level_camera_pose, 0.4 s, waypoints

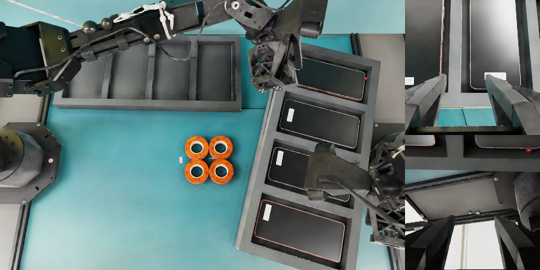R 309 493 31, 36 93 -10, 25 1 97, 36. L 181 480 273, 70 68 -21, -28 -1 -96, 35. Camera 694, -1 96 29, 100 1 0
R577623258536593490525501597036 L545620318570568479472499404035

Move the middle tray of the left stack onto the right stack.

R576622258534594489527501596036 L544619319569569479472499404037
